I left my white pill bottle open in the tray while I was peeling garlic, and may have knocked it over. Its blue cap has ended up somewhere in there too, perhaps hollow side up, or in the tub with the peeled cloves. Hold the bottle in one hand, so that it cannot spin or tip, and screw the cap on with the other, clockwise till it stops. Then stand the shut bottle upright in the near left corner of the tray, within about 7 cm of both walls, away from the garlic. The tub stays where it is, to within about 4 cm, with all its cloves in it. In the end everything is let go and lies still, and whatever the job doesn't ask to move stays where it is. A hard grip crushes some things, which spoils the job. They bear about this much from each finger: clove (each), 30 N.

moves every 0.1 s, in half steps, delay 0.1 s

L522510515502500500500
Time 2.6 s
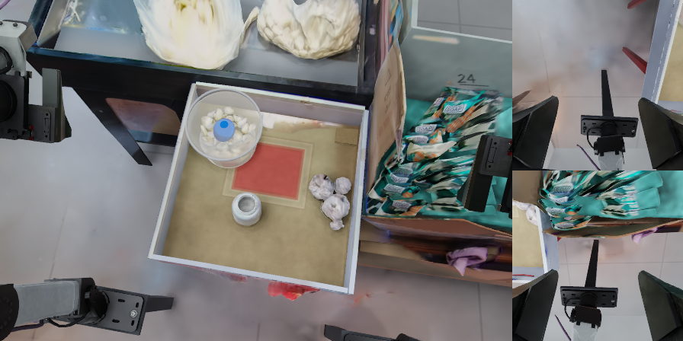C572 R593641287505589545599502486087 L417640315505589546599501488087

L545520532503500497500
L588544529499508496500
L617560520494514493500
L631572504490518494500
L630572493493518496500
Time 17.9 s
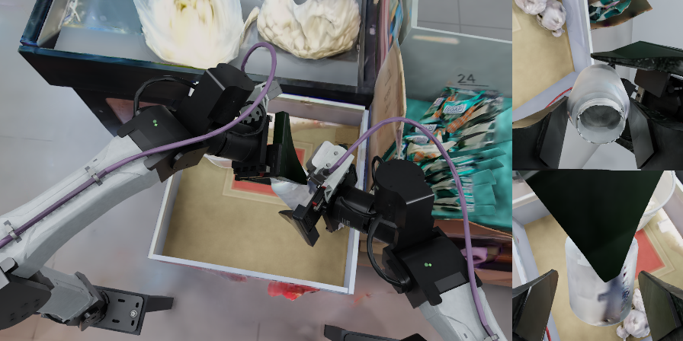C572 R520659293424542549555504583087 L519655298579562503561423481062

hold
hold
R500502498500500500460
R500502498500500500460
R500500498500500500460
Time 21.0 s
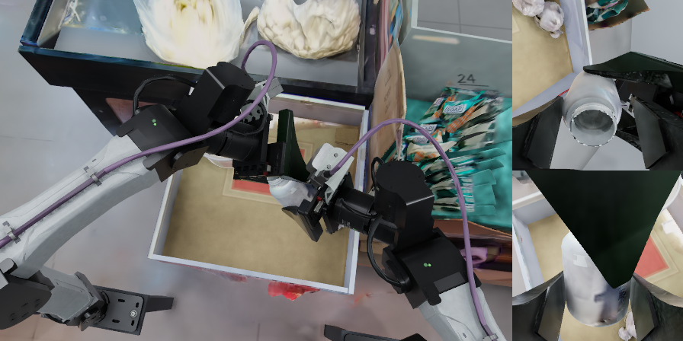C572 R519659292422541547554505584062 L520654298579561503560423480076

R507498511503508497490 L497512497
R507498511503508497490 L497512497
R507496511503508497490 L497512497
R507498511503506497490 L481508490495502505500
R505498511503506497490 L467506484492504508500
R504498509 L439488479490506509500
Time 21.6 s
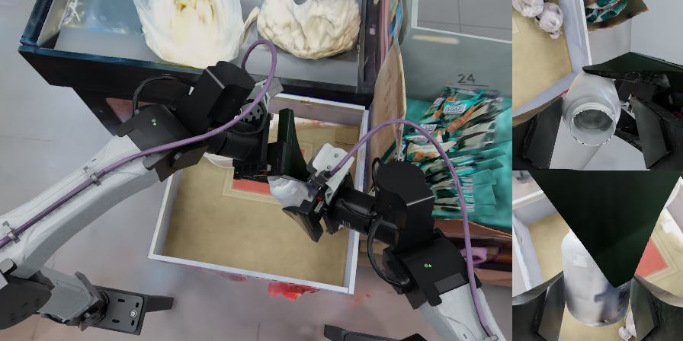C572 R520659293423542548555505584062 L519654298579561503560423481076

R502496508 L413470473490506511500
R501496504 L389460512503490518500
R499496502 L375452551517476525500
R501494504 L380492587523462542500
R499494502 L390542604521456559500
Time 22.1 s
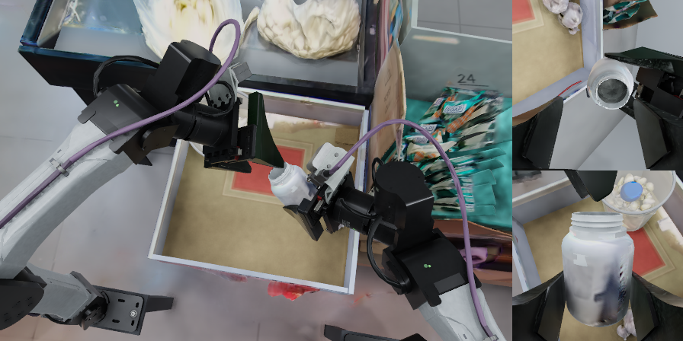C572 R520660293424542550556504583062 L504648308573567514568428486077

R499494502 L406590602515456575500
R499494502 L414622607510454586500
R499494502 L423638596508460589500
R499494502 L430632582510466588500
R499494502 L438606565514476577500
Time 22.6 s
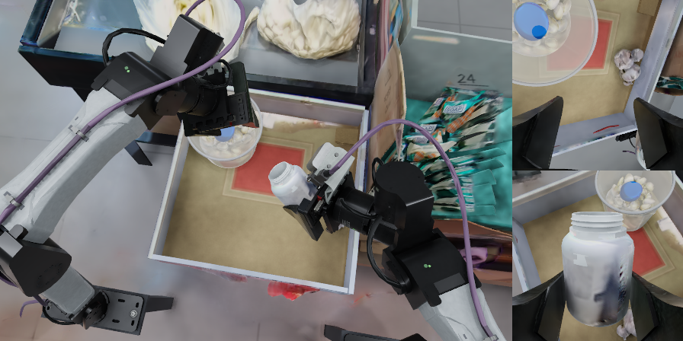C572 R520660293424542550556504583062 L493667329534588534593463503077

R499494502 L447588553513484569500
R499494502 L446566539511488559500
R499494502 L446554530509490551500
R499494502 L449536517505492542500
R498496500 L456524507502496532500
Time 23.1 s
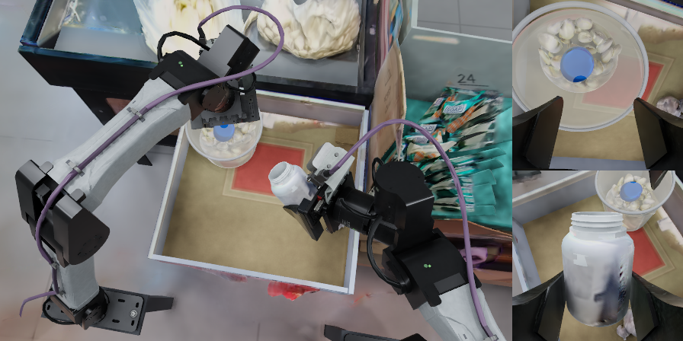C572 R520660293424542550556504583062 L489679338508590542599487509077

L465514499501498527500
L469512493497500521500
L473512490497502519500
L474514488495502520500
L474514488495502520500
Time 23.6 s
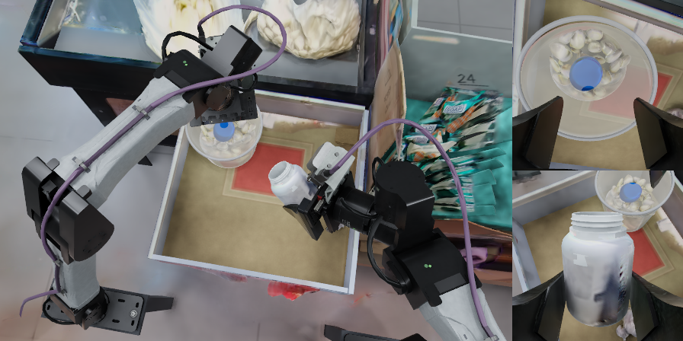C572 R520659293424542550556504583062 L488680340503589545599492510077

L474514488494502518500
L478512487494502516500
L483508490497500511500
L490504494498500507500
L495502497
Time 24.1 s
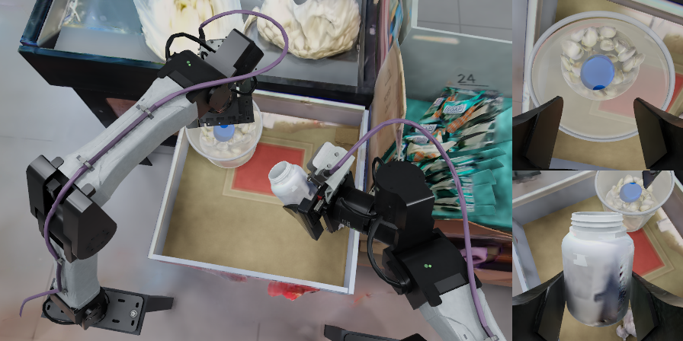C572 R520659293424542550556504583062 L485681338496590543600500510077

hold
hold
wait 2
L501516504500500498495
L502534508500500500495
L501550512
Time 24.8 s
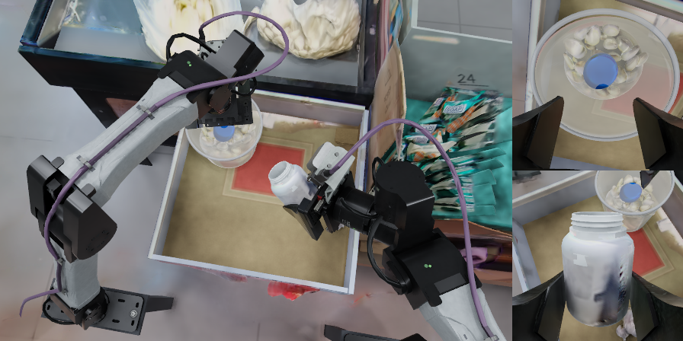C572 R520659293424542550556504583062 L484682338495590542600501510073

L502564516
L503562518
L505556519
L504544517
L503538518
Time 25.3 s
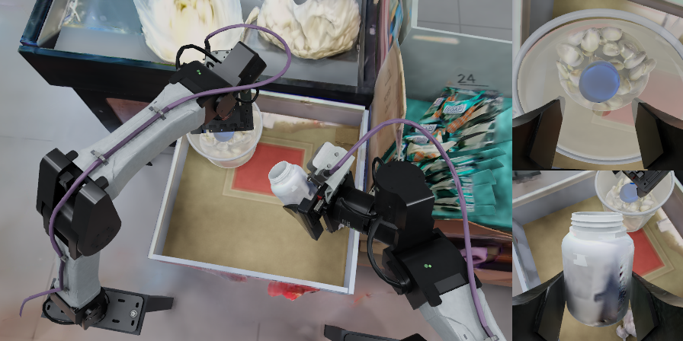C572 R520659293424542550556503583062 L485691339494591541600503509073

L500534516
L498534515
L495528512
L494522510
L494516510
